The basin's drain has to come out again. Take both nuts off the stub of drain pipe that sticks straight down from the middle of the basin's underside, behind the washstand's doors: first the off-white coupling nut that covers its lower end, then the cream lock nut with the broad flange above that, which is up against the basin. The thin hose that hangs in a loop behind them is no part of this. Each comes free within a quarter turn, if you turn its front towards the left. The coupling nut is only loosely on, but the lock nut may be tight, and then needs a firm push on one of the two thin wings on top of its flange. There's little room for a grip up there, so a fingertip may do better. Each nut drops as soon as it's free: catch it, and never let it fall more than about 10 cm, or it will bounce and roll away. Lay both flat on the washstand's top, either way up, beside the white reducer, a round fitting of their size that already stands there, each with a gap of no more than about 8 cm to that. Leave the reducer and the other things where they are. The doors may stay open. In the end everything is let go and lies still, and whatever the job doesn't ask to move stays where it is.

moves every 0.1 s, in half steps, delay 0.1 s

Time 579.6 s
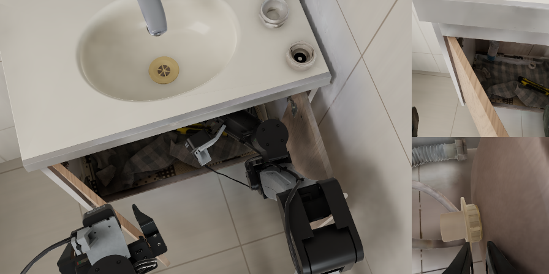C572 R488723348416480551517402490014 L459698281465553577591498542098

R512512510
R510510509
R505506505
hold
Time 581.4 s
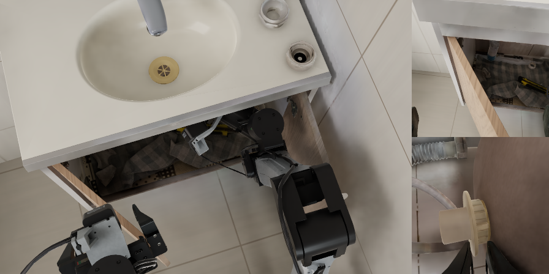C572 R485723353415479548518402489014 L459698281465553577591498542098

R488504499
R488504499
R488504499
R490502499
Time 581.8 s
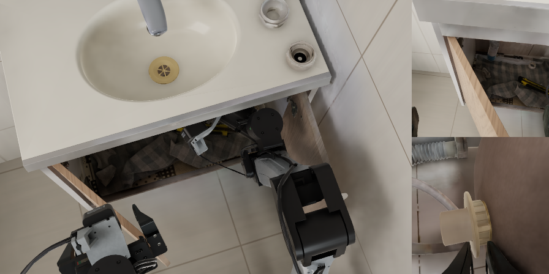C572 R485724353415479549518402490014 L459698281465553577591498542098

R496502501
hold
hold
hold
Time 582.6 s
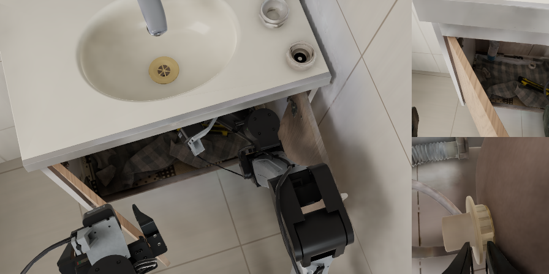C572 R484724353416479549518402490012 L459698281465553577591498542098

R495504496500498500495
R495506496498498499495
R495506496498498499495
R493502496
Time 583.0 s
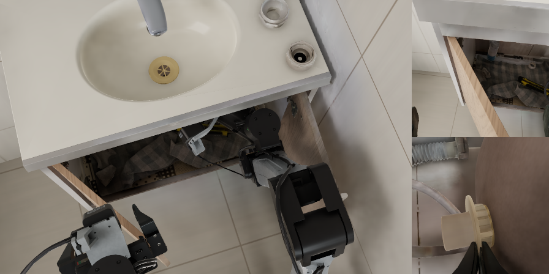C572 R484724353415479549518402489004 L459698281465553577591498542098

R493502496
R495502496
R493502490498514501507
R491502481498528501500
R489502480498542499500
R488502478500546500500
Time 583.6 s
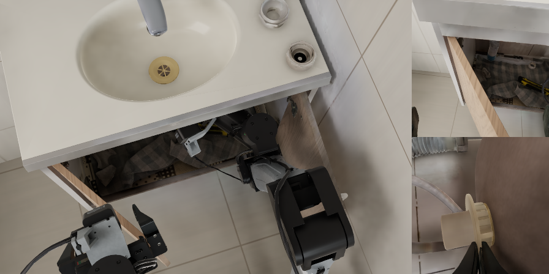C572 R484724353421479557518402488004 L459698281465553577591498542098

R485502479501544498500
R481502478501542498500
R480502476501540496500
R476502474502538494500
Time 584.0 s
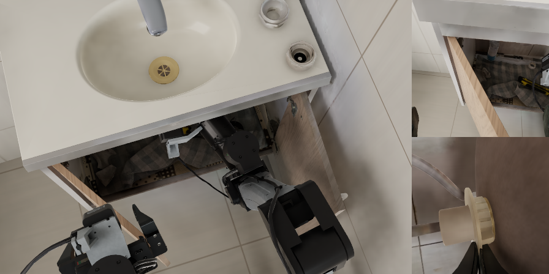C572 R484724353441478578515402484004 L459698281465553577591498542098

R474502476502538494500
R472504475500536492500
R471504479500534492500
R470504481502532492500
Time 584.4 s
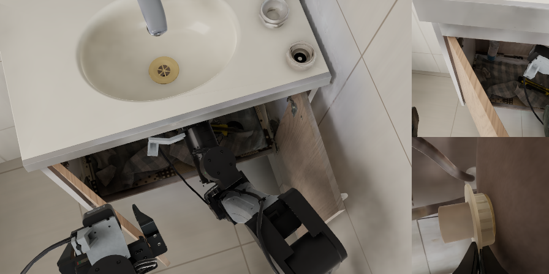C572 R484724351465479591510402481004 L459698281465553577591498542098

R471506484502532492500
R471510485502532492500
R472508488500518492500
R472508490501504490500
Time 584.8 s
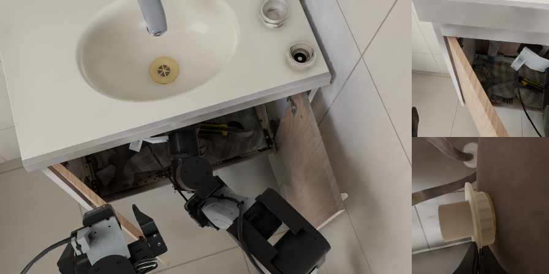C572 R483724350486479597505402479004 L459698281465553577591498542098

R474508490501492490500
R473508492500488492500
R473508492500488492500
R473508492500488492500
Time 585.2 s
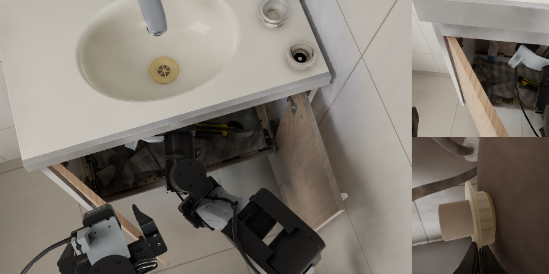C572 R483724350492479597503402479004 L459698281465553577591498542098

R473508492500488492500
R473508492500488494500
R475508493500488494500
R475508493500488494500
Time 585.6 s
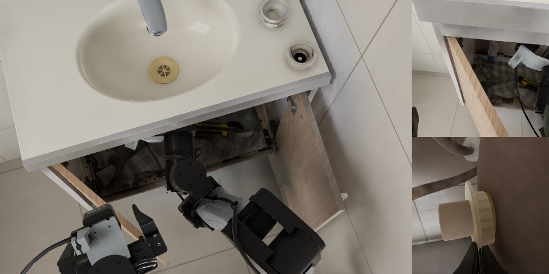C572 R483724350493479597502402479004 L459698281465553577591498542098

R475508493502488494500
R475508493501488496500
R475508493499488496500
R475508493499488496500
R475506493499488496500
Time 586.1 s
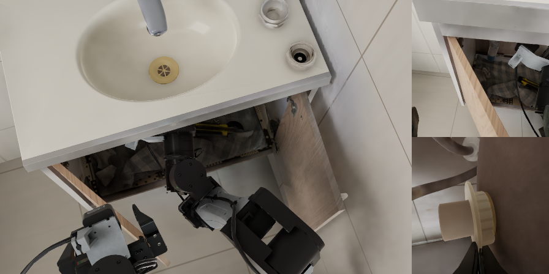C572 R483724350493478597502402478004 L459698281465553577591498542098

R471504492499486496514
R469500493499484496507
R476496497501486498500
R511484512503498505500
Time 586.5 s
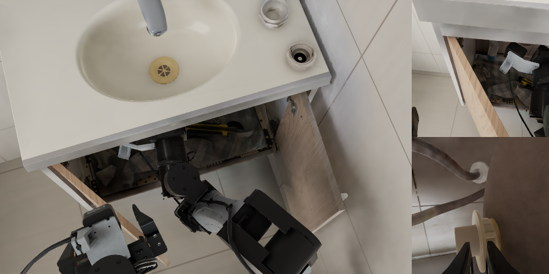C572 R475726347481480596499402480012 L459698281465553577591498542098

R523482515502504509500
R525482515502506509500
R529482516501508511500
R530480519501508511500
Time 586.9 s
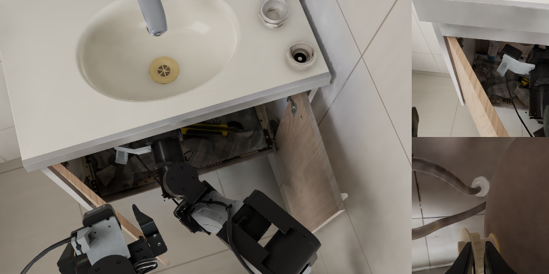C572 R472726347475481595498402480011 L459698281465553577591498542098

R532480519501510513500
R536478519501512513500
R538478519502514515500
R540476520502514515500
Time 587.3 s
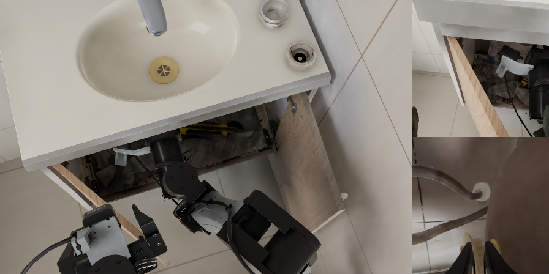C572 R471727346472481594497402480011 L459698281465553577591498542098

R540476520502514515500
R537476517502514513500
R533478516501512511500
R526482510502510509500
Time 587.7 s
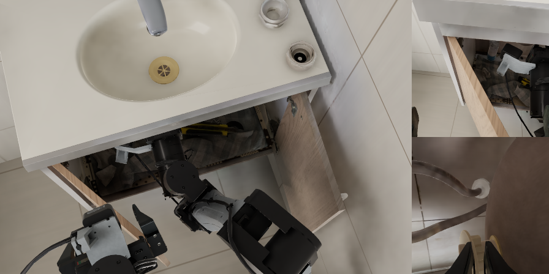C572 R473726348475481595500402480011 L459698281465553577591498542098

R515484504502506507500
R508484500
R506484500
R504484499
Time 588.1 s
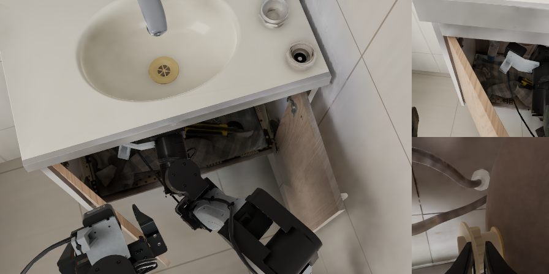C572 R475726349478481596501402481011 L459698281465553577591498542098

R504486499
R504486499
R504486499
R504486499
R502488499
R502488499
R502488499
R502488499
R502488499
R502490499
R502490499
R502490499
R502490499
R502490499
R502490499
R502492501
R502490499
R502492501
R502492501
R502492501
R502492501
R502492501
R502492501
R502492501
R506496500500504500500
R511500499498508499500
R515504498496512499500
R520506497496516501500
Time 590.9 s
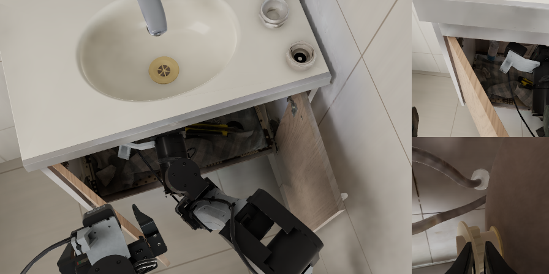C572 R475726349478481596501402481011 L459698281465553577591498542098

R521510498496514501500
R521516498494512500500
R519522499492510500500
R517530499490510499500
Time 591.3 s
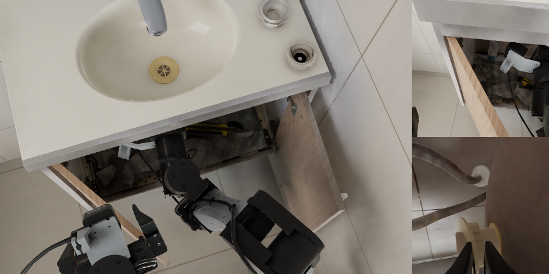C572 R476726348480482596500402482011 L459698281465553577591498542098

R517538499490510499500
R517546499490510499500
R516554501490510497500
R515560500490508497500
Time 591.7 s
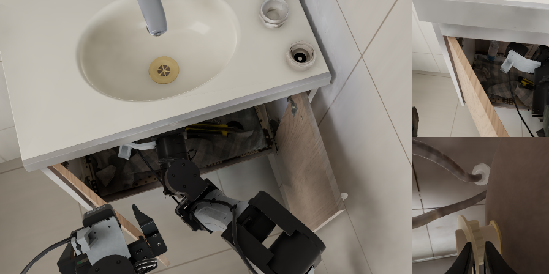C572 R476726348481482597501402482011 L459698281465553577591498542098

R508564500489506495500
R503572503488506492500
R501578504488504492500
R501582504488504492495
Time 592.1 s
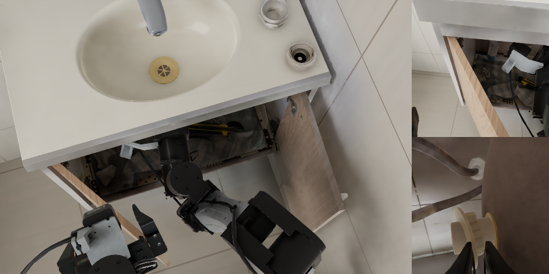C572 R478725348483480597503402481011 L459698281465553577591498542098

R499586504486504490495
R499586504484504489495
R499586504484502489500
R499586504484502489500
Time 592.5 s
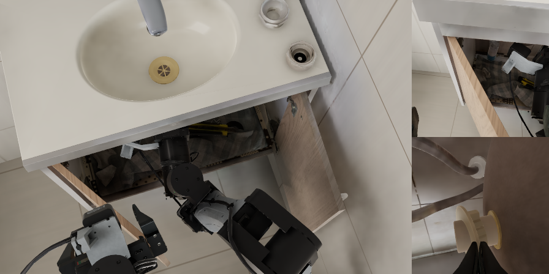C572 R478726348484479597504402480003 L459698281465553577591498542098

R499584504484502489500
R499584504485502487500
R499584504485502487504
R499586504483502487500
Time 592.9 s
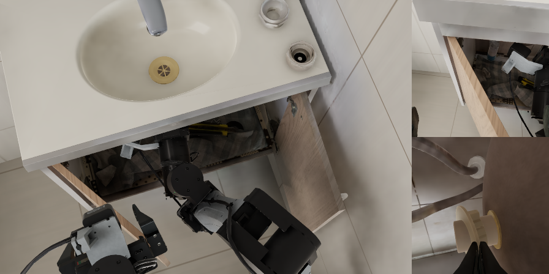C572 R478726348484479596505402479003 L459698281465553577591498542098

R499584504483504487500
R499584504483504487500
R499582504483504487500
R499582504482504484500
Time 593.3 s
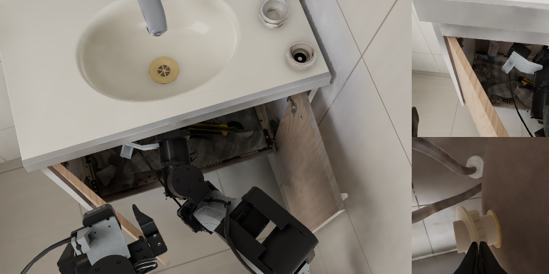C572 R478726348484477596506403478003 L459698281465553577591498542098

R499582504482504484500
R499580504482504484500
R499578504482504484500
R499574504482502482500
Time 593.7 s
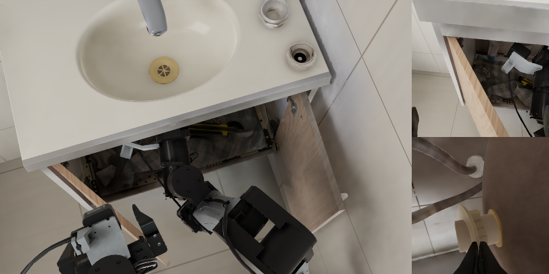C572 R478728348485478596507403479003 L459698281465553577591498542098

R499552502487502486500
R496514501
R482490499504490501500
R480488498504488501500
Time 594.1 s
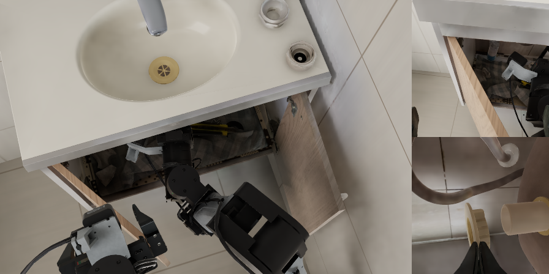C572 R481737348490487599499401487003 L459698281465553577591498542098

R480490498504490501500
R482490499504490501500
R486490498502492501500
R490492499502494501500
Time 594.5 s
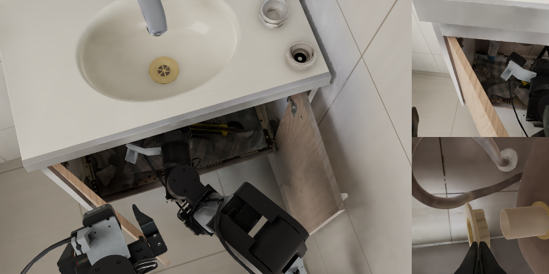C572 R479737348487487598499401487003 L459698281465553577591498542098

R494492500
R498492501
R500492500
R500492500
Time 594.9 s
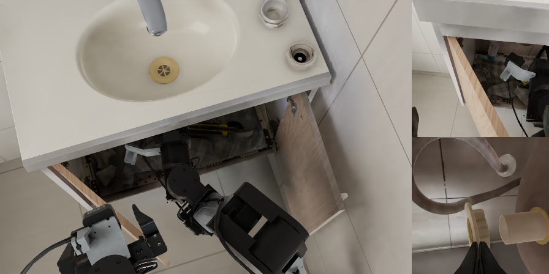C572 R478737348485487598499401486003 L459698281465553577591498542098

R500492500
R500492500
R500494500
R502494501
R502496501
R502496501
R502494501
R502494501
R502494499
R502494499
R502496499
hold
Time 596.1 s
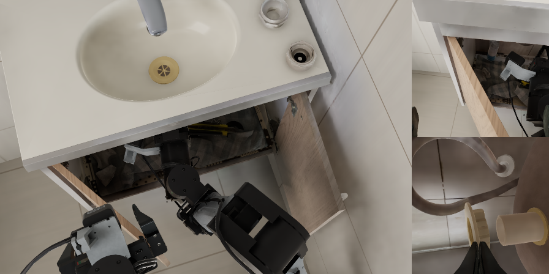C572 R478736348485486598499401486003 L459698281465553577591498542098

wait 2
R509506476498500499500
R520512452494498500500
R538514432488488497500
R541514420485478496500
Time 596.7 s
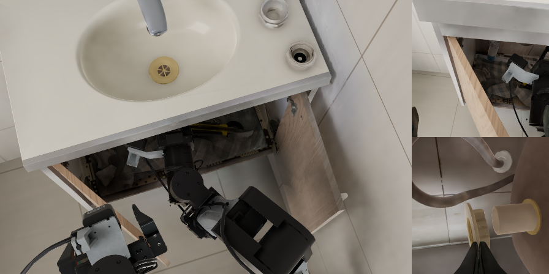C572 R481736345485487598499401487003 L459698281465553577591498542098

R540512424485472496500
R535510427484464498500
R535512427483460495500
R533510435484464498500
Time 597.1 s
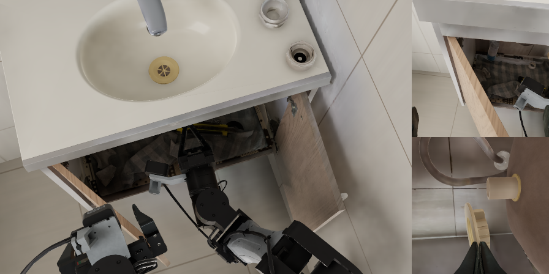C572 R488735334475495597498400494003 L459698281465553577591498542098

R531504434486460498500
R534510433485456496500
R525510441488458497500
R520502437488460497500
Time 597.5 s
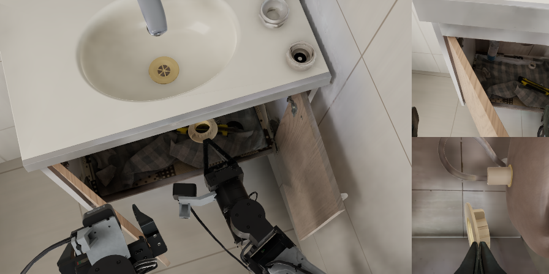C572 R499732323459504591497400503002 L459698281465553577591498542098

R521510433480460488500
R516506442486468492500
R512474449489476495500
R518458453482482489500
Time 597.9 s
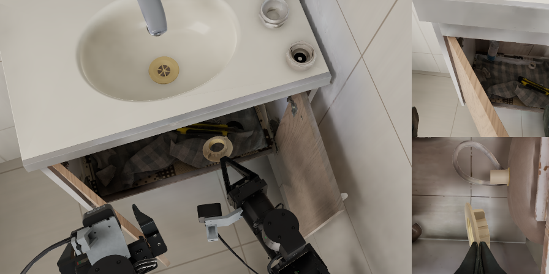C572 R506732314447514584492401512002 L459698281465553577591498542098

R524426465483492487500
R523386477493498490500
R517370492494504492500
R515376506494510492500
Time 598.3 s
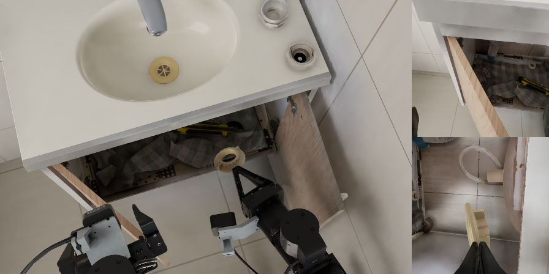C572 R512719307447527580486404523002 L459698281465553577591498542098

R515376519496514493500
R518378524497518495500
R520378526499522498500
R518380530501524498500
